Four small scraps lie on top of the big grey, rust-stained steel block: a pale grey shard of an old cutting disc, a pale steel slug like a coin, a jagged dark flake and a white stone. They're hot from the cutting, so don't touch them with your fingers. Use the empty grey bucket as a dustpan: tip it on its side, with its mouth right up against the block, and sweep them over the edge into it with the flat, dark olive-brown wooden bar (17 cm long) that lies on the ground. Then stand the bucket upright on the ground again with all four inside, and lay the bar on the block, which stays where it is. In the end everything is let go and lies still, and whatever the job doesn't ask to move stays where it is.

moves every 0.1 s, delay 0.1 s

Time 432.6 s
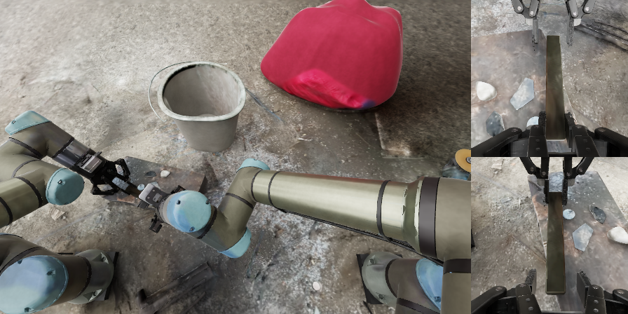C564 R436664286451585520545505589050 L408664300552579469455495411024

R500500500500500500460
R500500500500500500464
R500500500500500500476
R500500500500500500476
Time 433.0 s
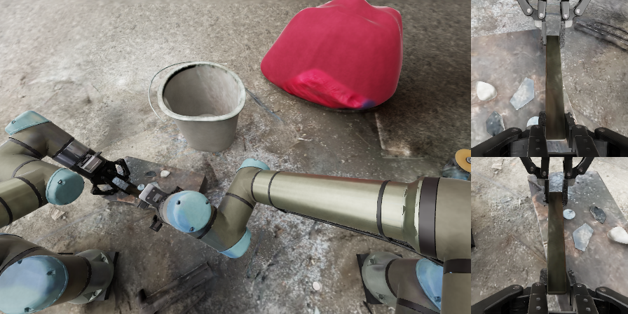C564 R436664286451585520545505589024 L408664300552579469455495411024

R500500500500500500476
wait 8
L500500500500500500520
L500500500500500500520
L500500500500500500520
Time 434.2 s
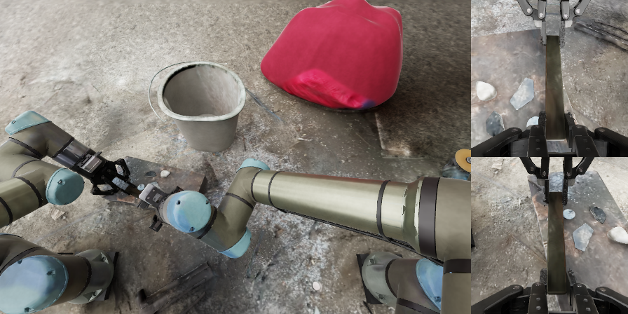C564 R436664286451585520545505589024 L408664300552579469455495411031

L500500500500500500513
hold
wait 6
L498492503
L495484505
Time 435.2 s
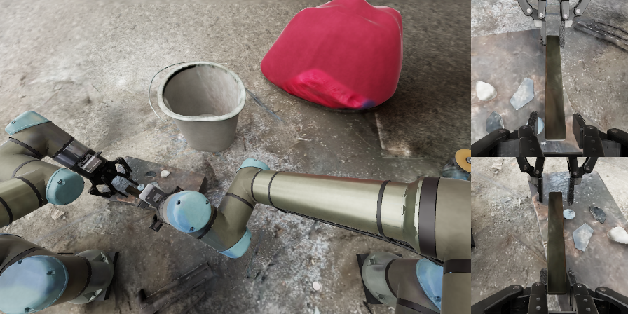C564 R436664286451585520545505589024 L408664300552579469455494411044

L489469511
L485461513
L485449522502503500492
L487444528504506500492
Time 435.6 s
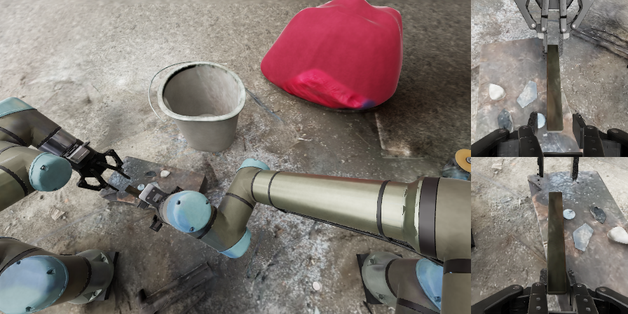C564 R436664286451585520545505589024 L403651305552579468454495411044

L498449542508515500492
L508458550511522500500
L519471555514528501500
L521476555515529501500
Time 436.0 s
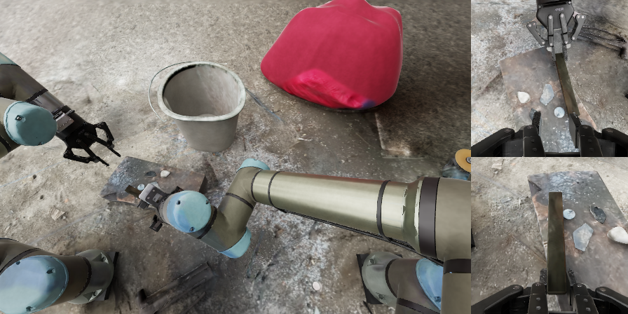C564 R436664286451585520545505589024 L405634322544583467434505425036

L524481554515529501500
L524480555514529501500
L524481554514529501500
L524481554515529501500
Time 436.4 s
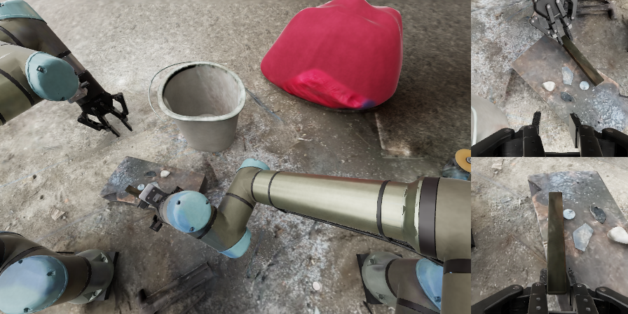C564 R436664286451585520545505589024 L413627341531590469411515456036

L524481554515529500500
L524480555515529500500
L524480555514530501500
L524481554514530501500
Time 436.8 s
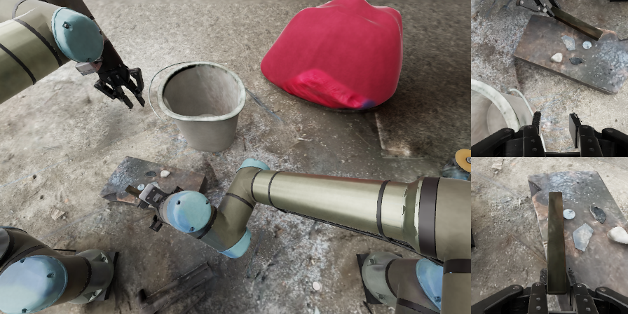C564 R436664286451585520545505589024 L422620361520595477402519495036

L525485557514529501500
L524489559514528501500
L522503558512522501500
L518514555509517500500
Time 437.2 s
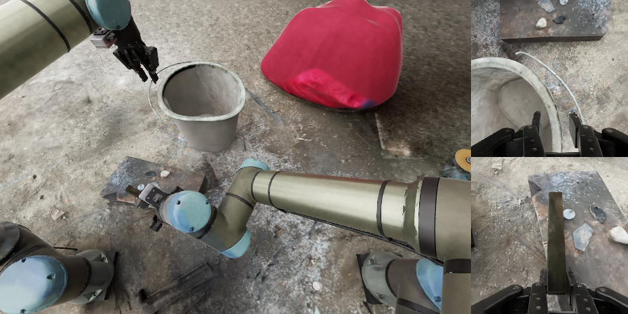C564 R436664286451585520545505589024 L431617382512598488407516532036

L512523542505509500500
L507523533503506500500
L503514516
L501505508
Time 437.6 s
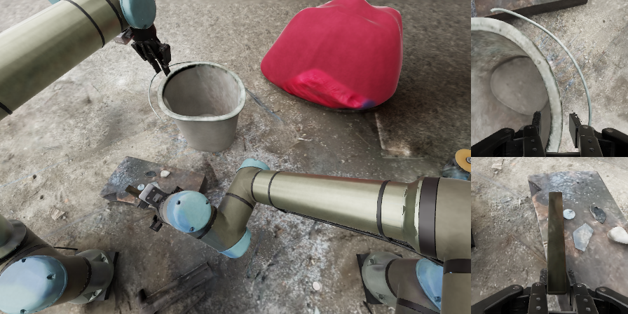C564 R436664286451585520545505589024 L434625395512599491410514541036

hold
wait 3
L501507500
L502514500
L503526498
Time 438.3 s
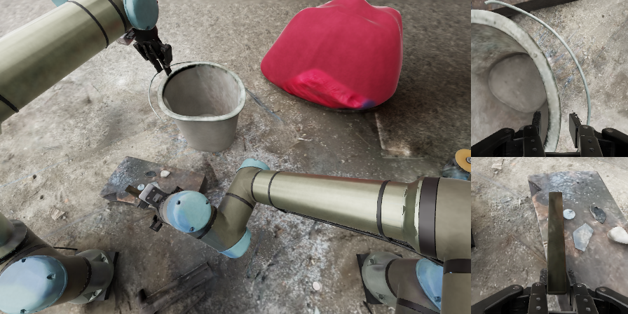C564 R436664286451585520545505589024 L434626395512599492410514541036

L504532497
L504534497
L503531497
L502525498
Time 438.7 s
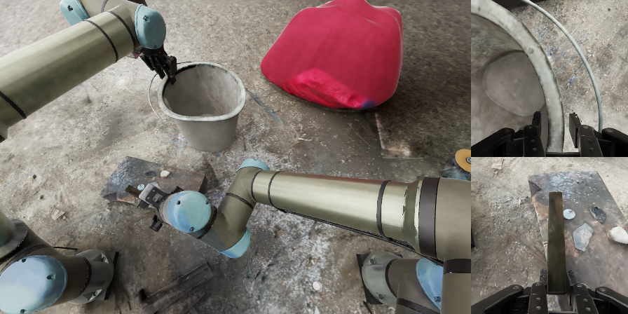C564 R436664286451585520545505589024 L435637395512599492410514541036

L502521497
L502517498
L502515498
L501510499
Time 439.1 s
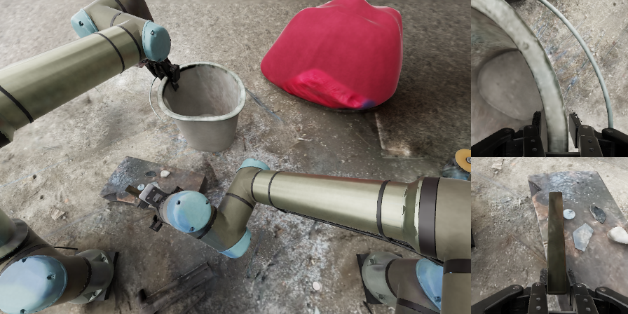C564 R436664286451585520545505589024 L436643394512599492410514541036

L501506499
L500503499499499500464
L500503499499499500464
L500502499499500500465
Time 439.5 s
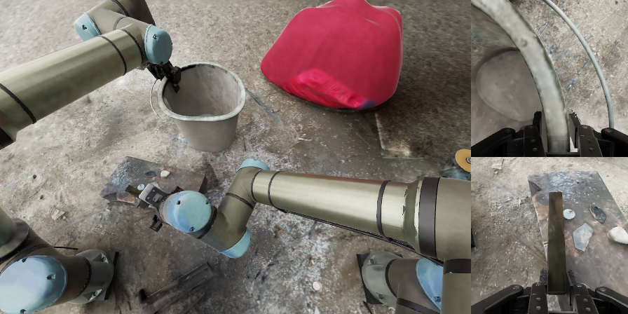C564 R436664286451585520545505589024 L436644394512599492410514541020

L499501499500500500480
L499501499500500500481
L499501499500500500481
hold
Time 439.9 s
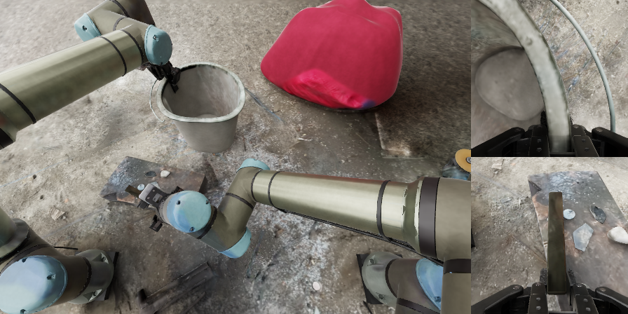C564 R436664286451585520545505589024 L436644394512599492410514541020

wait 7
R496501496500502500490 L504494497500501501490
R492502491500504500490 L510487495501502501490
R489503487500506500490 L520474491503504502490
R489504487500506500490 L526464490506505502490
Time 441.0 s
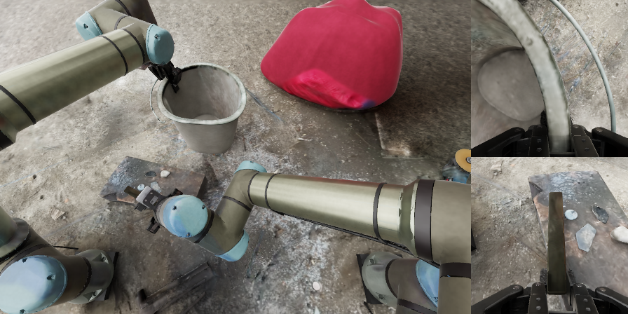C564 R434664283452585522549505587024 L439641392510599492411513543020

R489504487501506500490 L533455487507506503490
R489504487501506500490 L535451486507507503490
R491503488501505500490 L530451488509510504490
R492502490500504500490 L521454491512513504490
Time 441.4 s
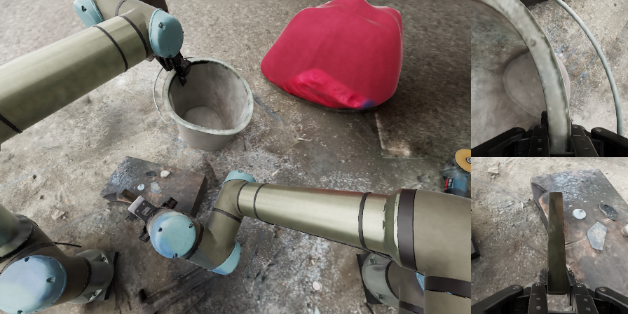C564 R430665279453584526555504583024 L451625387505600500415505552018

R495502495 L507460494514515505490
R498501498 L499463496515516506490
L490470496515516507490
L487473496516517507490
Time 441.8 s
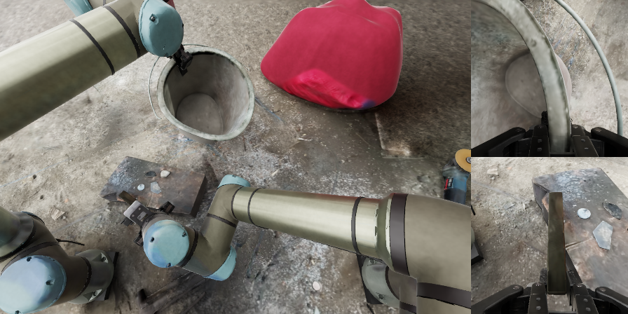C564 R429665277454585527557504582024 L452613386499598518427487568018

L482480495516517506490
L481484494516517506490
L479490492515517506490
L479491490515517507490
